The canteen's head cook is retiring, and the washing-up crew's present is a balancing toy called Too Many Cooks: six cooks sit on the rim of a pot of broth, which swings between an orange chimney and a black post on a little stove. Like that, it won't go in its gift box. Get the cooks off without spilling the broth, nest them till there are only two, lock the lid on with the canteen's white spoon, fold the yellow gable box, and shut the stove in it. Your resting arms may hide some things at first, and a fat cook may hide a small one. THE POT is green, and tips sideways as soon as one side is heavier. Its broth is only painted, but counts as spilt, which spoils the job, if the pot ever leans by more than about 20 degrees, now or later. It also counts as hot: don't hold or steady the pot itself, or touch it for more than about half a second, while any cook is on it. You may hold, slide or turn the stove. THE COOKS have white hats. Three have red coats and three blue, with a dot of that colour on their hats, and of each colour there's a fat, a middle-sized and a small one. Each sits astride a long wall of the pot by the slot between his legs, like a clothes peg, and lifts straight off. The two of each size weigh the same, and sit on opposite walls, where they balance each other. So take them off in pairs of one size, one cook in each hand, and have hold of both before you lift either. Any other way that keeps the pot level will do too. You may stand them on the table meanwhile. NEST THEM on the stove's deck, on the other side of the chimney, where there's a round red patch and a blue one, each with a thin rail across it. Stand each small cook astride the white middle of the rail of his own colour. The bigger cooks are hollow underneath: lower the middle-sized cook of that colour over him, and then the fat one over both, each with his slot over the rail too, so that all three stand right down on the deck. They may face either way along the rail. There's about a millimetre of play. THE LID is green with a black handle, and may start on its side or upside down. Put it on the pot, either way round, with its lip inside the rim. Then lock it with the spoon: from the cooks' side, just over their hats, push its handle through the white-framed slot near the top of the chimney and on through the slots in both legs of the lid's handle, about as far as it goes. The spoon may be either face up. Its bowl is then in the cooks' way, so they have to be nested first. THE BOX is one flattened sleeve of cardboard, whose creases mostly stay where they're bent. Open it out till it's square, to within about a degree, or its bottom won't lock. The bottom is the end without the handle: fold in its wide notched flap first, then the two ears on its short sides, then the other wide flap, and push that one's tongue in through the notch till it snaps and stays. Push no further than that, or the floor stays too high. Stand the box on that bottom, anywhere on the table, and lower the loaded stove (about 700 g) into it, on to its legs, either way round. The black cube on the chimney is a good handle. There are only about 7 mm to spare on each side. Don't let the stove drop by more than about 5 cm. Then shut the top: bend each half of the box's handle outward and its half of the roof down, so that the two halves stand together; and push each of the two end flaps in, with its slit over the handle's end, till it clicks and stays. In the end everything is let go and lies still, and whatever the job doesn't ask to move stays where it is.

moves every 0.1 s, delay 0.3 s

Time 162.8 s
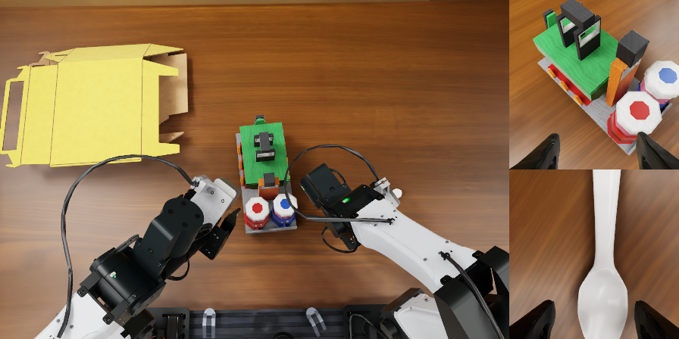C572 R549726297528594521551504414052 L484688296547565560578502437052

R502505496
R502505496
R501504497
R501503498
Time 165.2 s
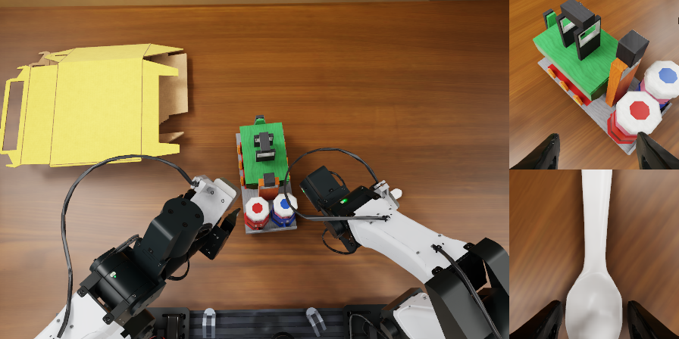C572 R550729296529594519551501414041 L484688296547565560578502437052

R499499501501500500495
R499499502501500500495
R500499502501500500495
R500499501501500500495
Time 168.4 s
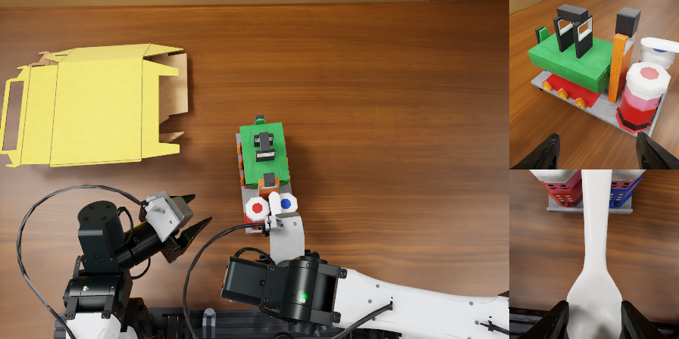C572 R511695272497594533600500510034 L472695296574540555559501420052

hold
hold
R501505500
R503508500501500498500
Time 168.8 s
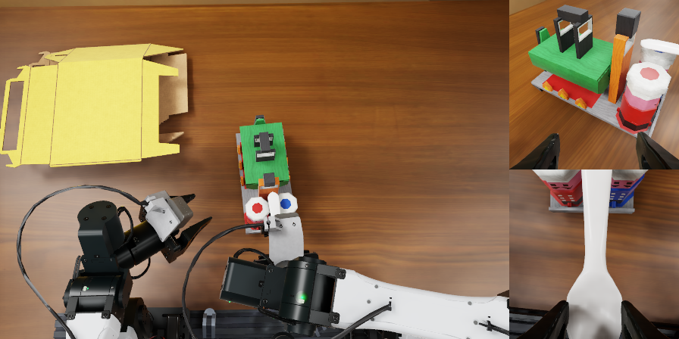C572 R510695272497594533600500510034 L472695296574539555559501420052

R506509500501500497500
R504508501
R502507502502500499500
R498502503502500500500
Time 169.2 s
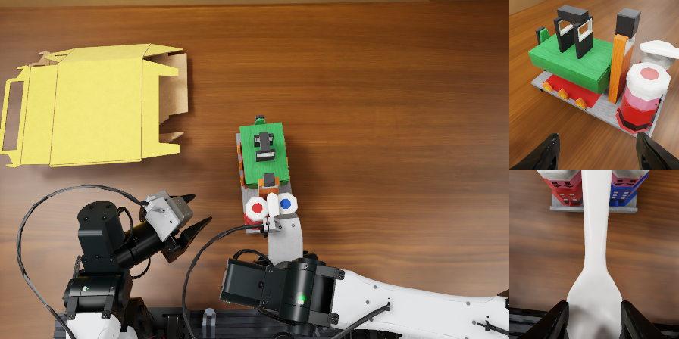C572 R510696271497594533600500510034 L472695296574539555560501420052

R496498503502500501500
R497497503
R497497503
R497497503
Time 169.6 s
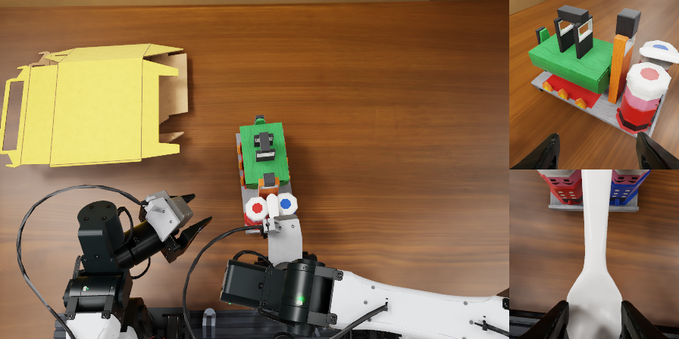C572 R510698272496594534600500510034 L472695296574539555560501420052

R497497503
R498497503
R498497503
R498497503
R498497502
R498497501
R498497501
R498498500
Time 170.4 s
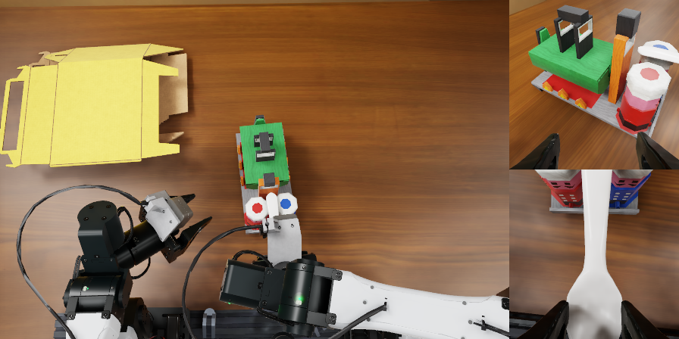C572 R510697272496594535600500510034 L472695296574539555560501420052

hold
hold
hold
R499499503
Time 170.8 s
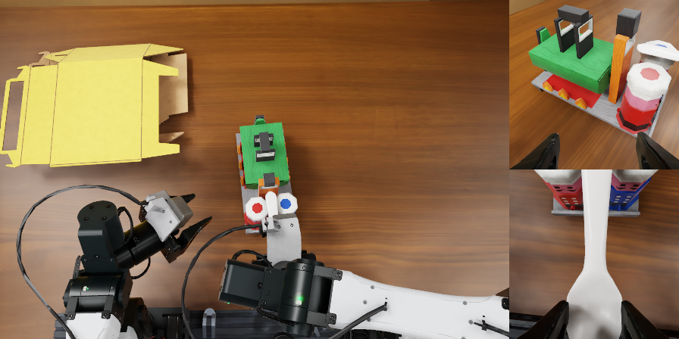C572 R509697272495593535600501510034 L472695296573539555560501420052

R499499506
R500499507
R500500508
R500500510
R500500509
R500500509
R500500509
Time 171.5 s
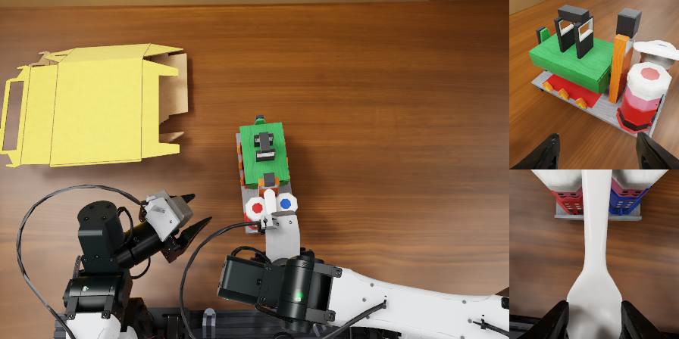C572 R509696274495593536600501510034 L472695296573539555560501420052

R500501509
R500501509
R500501509
R500500508
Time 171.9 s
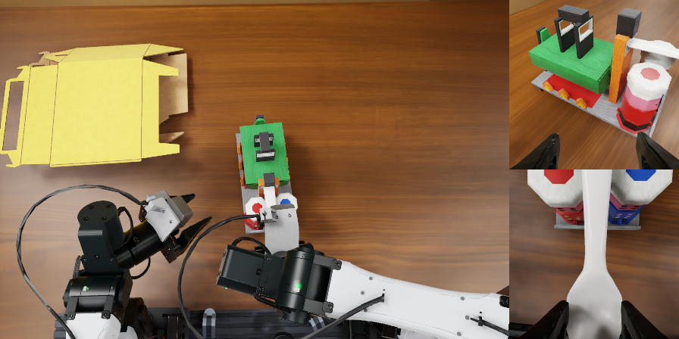C572 R508696277495593536600501509034 L472695296573539555560501420052

R499500507
R499501508
R499501507
R500501507
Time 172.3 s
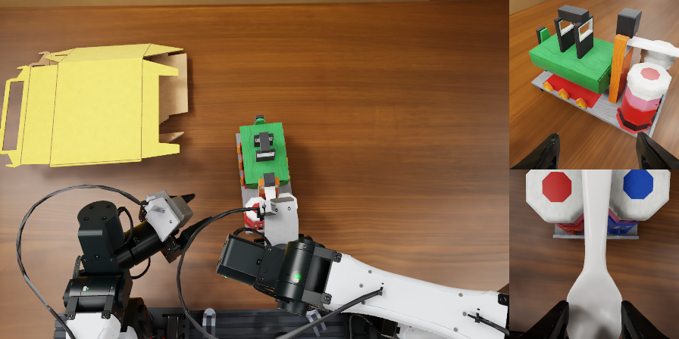C572 R508696280496593537600501509034 L472695296573539555560501420052

R499501507
R498501507
R498501507
R498501507
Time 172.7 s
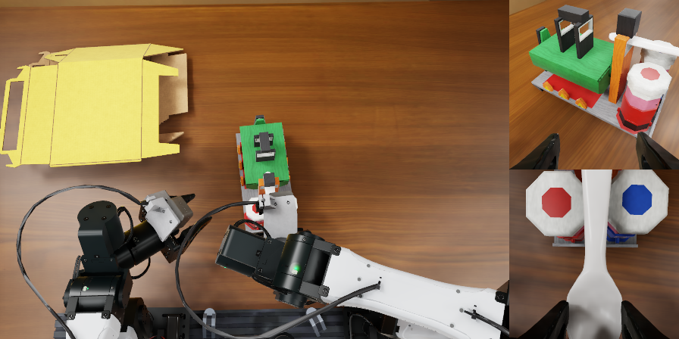C572 R508696282496593537600500509034 L472695296573539555560501420052

R499501507
R499501507
R499500507
R498500506
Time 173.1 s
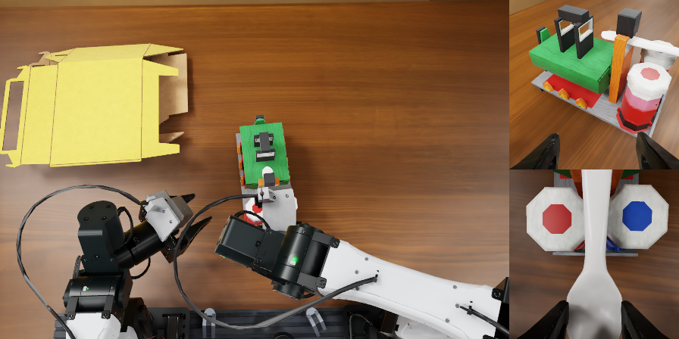C572 R508696285496593537600500509034 L472695296573539555560501420052

R498500507
R498501508
R498501507
R498501507
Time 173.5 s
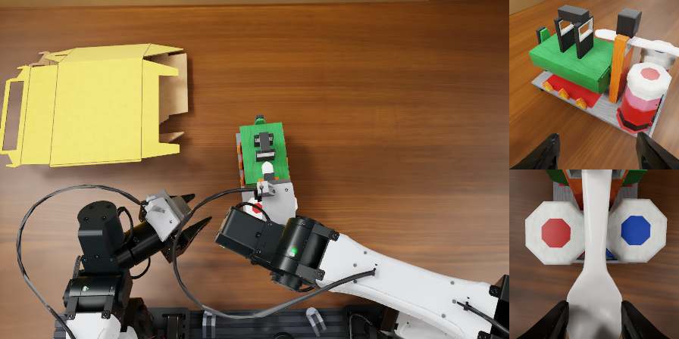C572 R507696287496593536600500509034 L472695296573539555560501420052

R498500507
R499500507
R498500507
R498501508
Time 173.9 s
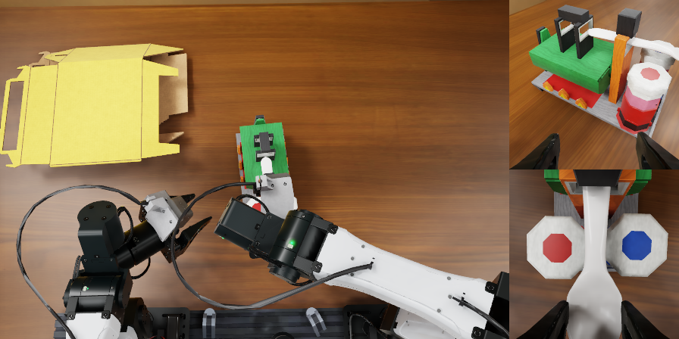C572 R507696290496593537600500509034 L472695296573539555560501420052

R498501508
R498501508
R498501508
R498501507
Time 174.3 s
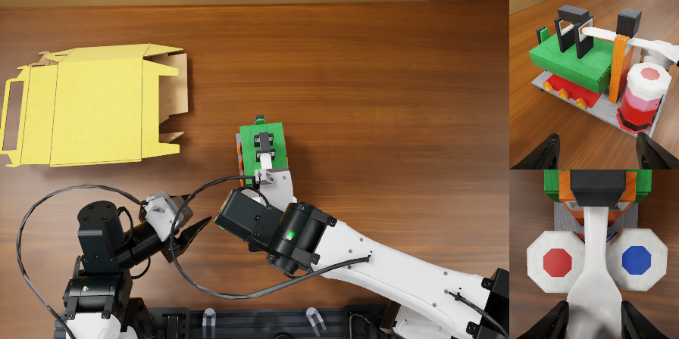C572 R507696292496593536600500509034 L472695296573539555560501420052

R499501507
R498501507
R498501507
R498501508
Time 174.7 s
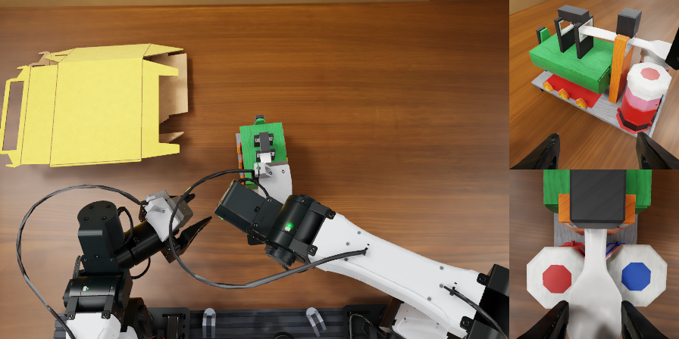C572 R506697295497593536600500509034 L472695296573539555560501420052

R498500508
R498501507
R498501507
R498501508
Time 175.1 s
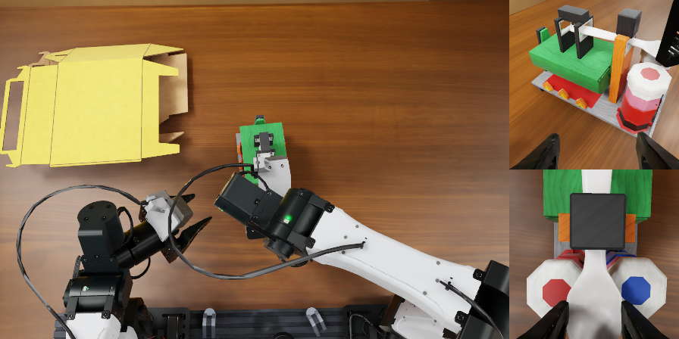C572 R506697297497593536600500509034 L472695296573539555560501420052

R498501507
R498501507
R498501507499498501500
R498501507
